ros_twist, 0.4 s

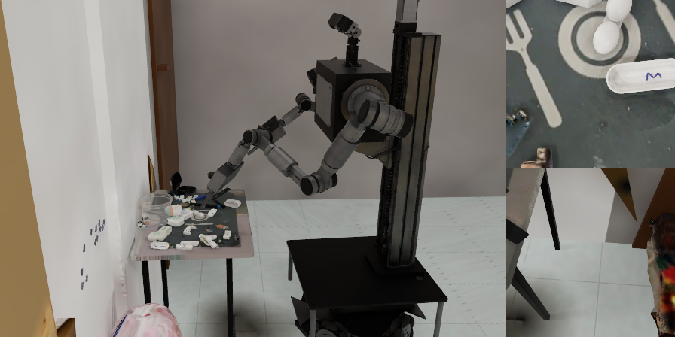R 310 -411 151, 79 -3 -62, 0 -100 4, 92. L 493 -33 80, 46 -26 -85, -47 -88 1, 83. Camera 519 1773 860, -10 -93 -34, -99 10 0

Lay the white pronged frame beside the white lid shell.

right_twist: {linear: {x: 0.000, y: 0.000, z: 0.000}, angular: {x: 0.00, y: 0.00, z: 0.00}}
right_gripper: {position: 0.092}
left_twist: {linear: {x: 0.159, y: 0.197, z: -0.030}, angular: {x: 0.11, y: 0.22, z: 0.19}}
left_gripper: {position: 0.084}
